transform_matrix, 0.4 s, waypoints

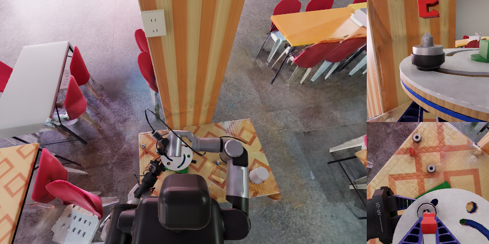R 395 109 331, 30 37 -88, 76 -65 -1, 15. L 389 114 203, 84 -51 20, -51 -86 -1, 16. Camera 37 -32 1314, 48 2 -88, 0 -100 -2
right matrix: 0.578 0.761 0.295 0.395 0.667 -0.649 0.367 0.109 0.471 -0.015 -0.882 0.331; gripper: 0.015
left matrix: -0.174 -0.515 0.840 0.389 0.091 -0.857 -0.507 0.114 0.980 -0.012 0.196 0.203; gripper: 0.016

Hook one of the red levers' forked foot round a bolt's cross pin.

right matrix: 0.537 0.793 0.288 0.400 0.690 -0.610 0.389 0.121 0.484 -0.010 -0.875 0.328; gripper: 0.000
left matrix: -0.176 -0.514 0.840 0.389 0.091 -0.858 -0.506 0.114 0.980 -0.012 0.197 0.203; gripper: 0.000
